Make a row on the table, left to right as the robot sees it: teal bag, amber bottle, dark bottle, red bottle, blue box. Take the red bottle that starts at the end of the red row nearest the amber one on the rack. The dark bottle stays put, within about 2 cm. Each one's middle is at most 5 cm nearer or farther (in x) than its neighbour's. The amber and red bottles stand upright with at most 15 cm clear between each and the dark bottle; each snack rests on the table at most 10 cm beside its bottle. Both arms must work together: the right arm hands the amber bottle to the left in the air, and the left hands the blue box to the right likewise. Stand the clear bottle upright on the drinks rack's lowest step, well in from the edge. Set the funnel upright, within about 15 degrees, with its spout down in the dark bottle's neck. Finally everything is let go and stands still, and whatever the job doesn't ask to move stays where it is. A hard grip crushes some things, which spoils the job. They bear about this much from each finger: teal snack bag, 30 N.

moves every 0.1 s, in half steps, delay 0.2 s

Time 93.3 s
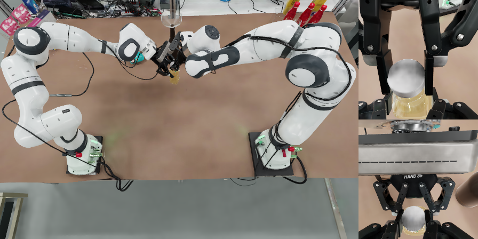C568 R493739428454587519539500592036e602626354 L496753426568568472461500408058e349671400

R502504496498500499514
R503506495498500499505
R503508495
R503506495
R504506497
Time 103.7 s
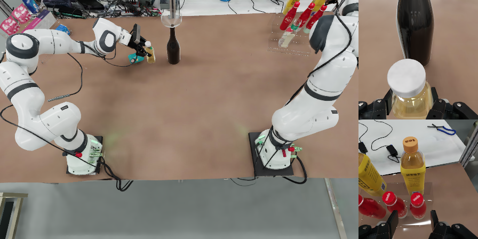C568 R713708506509582557599500484056e638630376 L456769477573568503504500400058e334679397

hold
hold
hold
R496498498
R497498496
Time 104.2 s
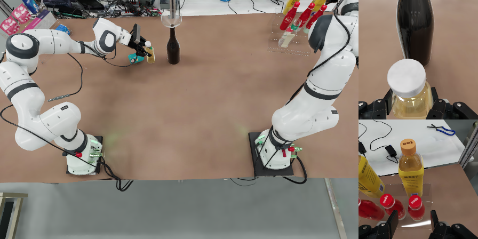C568 R714709507510582557599500484056e638631377 L456769477573568503504500400058e334679397

R497498496
R497498496
R496498498
R496498498
R496498498
R497498496
R497498496
R497498496 L498502499500500500527
L498502499500500500527
L498502499500500500527
L498500499500500500520
R499502497 L497500501500500500511
R500504496 L496498503
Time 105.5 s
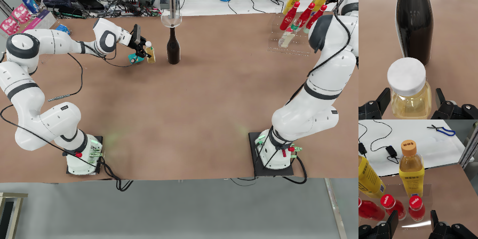C568 R714708507510582557599500484056e638631377 L456769477573568503504500400083e334680397

R500504496 L496498503
R499504497 L496498503
L496498503
L496498503
L496498503
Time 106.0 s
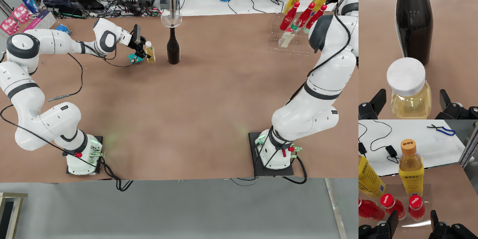C568 R714709507509582557599500484056e638631377 L456769477573568503504500400085e334680397

hold
hold
R501506503 L492492498499498502500
R503514508 L486486497501496503500
R504534522 L465468497501490507500
R510554537 L446448494502484510500
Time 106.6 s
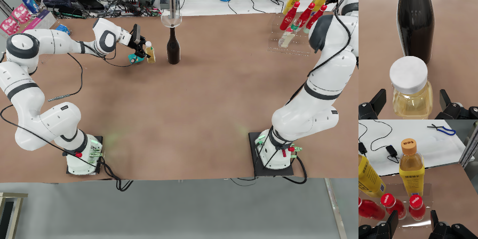C568 R713709507509582557599501484056e638632378 L455769478573568504505500400085e333677396

R515562544 L424444489501480514500
R523564551 L407448483501478519500
R529558556501500494500 L397458477499476522500
R527538551502500492500 L423472475500482518500
R529530547502500492500 L423484475498482517500
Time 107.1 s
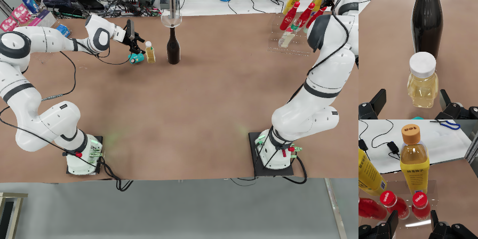C568 R712718510506583556599503484056e639634381 L444761480569571513515503401085e329670391

R527524544502500492500 L421492479498482517500
R524524544504500493500 L410498482498478517500
R524520540504500493500 L423500484499482515500
R523520537504500493500 L415502485500480518500
R524518535504500493500 L413502486500480518500
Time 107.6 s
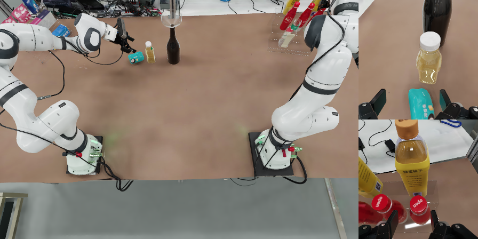C568 R713723513507583555599503484056e640638385 L429759480562576520525505403085e327660384

R522518536504500493500 L404502485499478520500
R521516534504500493500 L420500485498480517500
R520512531502500492500 L417500486498480517500
R521508529502500492500 L414500486498480517500
R520506526504500493500 L405500486500478518500
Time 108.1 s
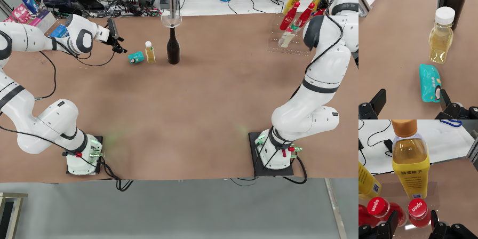C568 R713725515507583555599503484056e641640387 L414760480554580526535507406085e326652377

R519506524504500493500 L422498486499482515500
R520506522504500493500 L420498485498480517500
R517508520501500494500 L415500485498480517500
R512506515 L407500487497478519500
R508504511 L424498485499482515500
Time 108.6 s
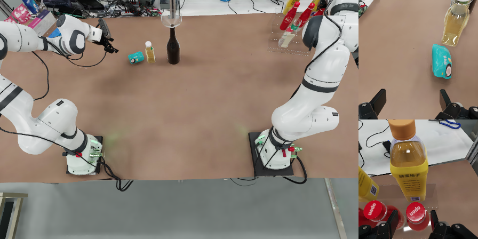C568 R715725517509582556599501483056e641641389 L398760481544584531544510411085e327646372

R504500505501500498460 L422498486498480517500
R500496500500500500460 L418498484498480517500
R500494496500500500460 L408500485496478516500
R498496495500500500460 L426498486497482514500
R498498495499500502466 L424498485497482514500
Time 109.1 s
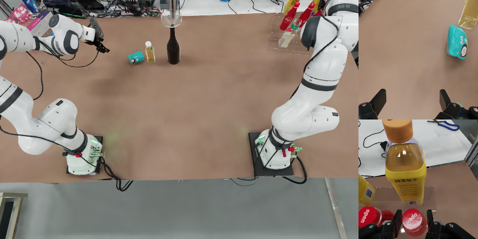C568 R716726519510582556599499484034e641643391 L382760482534588534552513416085e330641368

R498498495499500502469 L422500486496480516500
R498498495499500502470 L413500486496478516500
R498498495499500502470 L431500486497482514500
R498498495 L431500486495482513500
R498498495 L430500488494482515500
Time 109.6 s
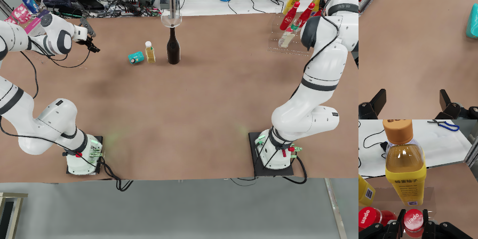C568 R716726519510582556599499484031e641643391 L366761482523590537560516422085e332637366

R498498495 L420500489493480517500
R497498494 L435500490494484515500
R497498494 L433498494494484515500
R497498494 L429498494494484515500
R496498495 L417500495492482516500
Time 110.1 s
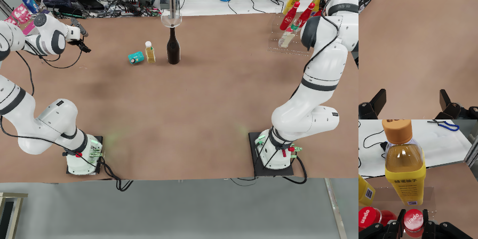C568 R716726519510582556599500483031e641643391 L351761482513592537567519429085e335635364

R496498495 L433502494493486514500
R495496497 L431504493490486515500
R495494497 L428506491488486514500
R495492497 L418506493487482516500
R496490498 L434506492488486514500
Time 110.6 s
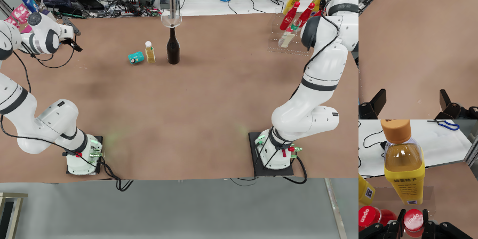C568 R716726518509582556599500483031e641643390 L334760482502593537573524436085e337634365

R496484500 L431506493488486514500
R495476502 L429508492488484514500
R495470502 L418510493487482516500
R495472502 L434510492488486514500
R495466497 L432514496486486513500
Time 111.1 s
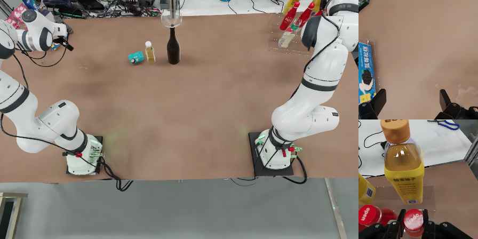C568 R716725518509582556599501484031e641642390 L320760483492594534577527442085e338635366

R493464492 L428520500486484513500
R493460487 L418526504486482513500
R490466488 L435528507488486510500
R490468481 L435538516486486509500
R488472476 L435546520485486510500
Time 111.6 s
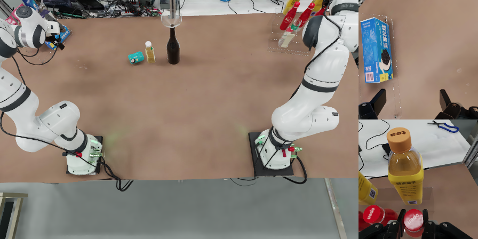C568 R716719517509582556599500484031e641640387 L305759483482594529580531449085e337636368

R488474471 L432548525485484510500
R487478473 L444548525488486510500
R487478477 L451546524488488510500
R489480483 L460546520489490508500
R490480485 L467542516489492508500
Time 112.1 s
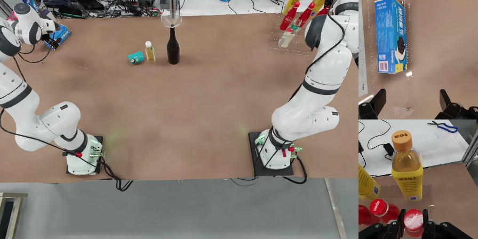C568 R715716512508582556599501484031e640636384 L293762487476594523583533455085e335642373

R492482489 L472540515489494508500
R493484492 L477536510490494506500
R494484494 L480534508490494506500
R496484495 L481534506490494506500
R497484496 L482534504490494506500
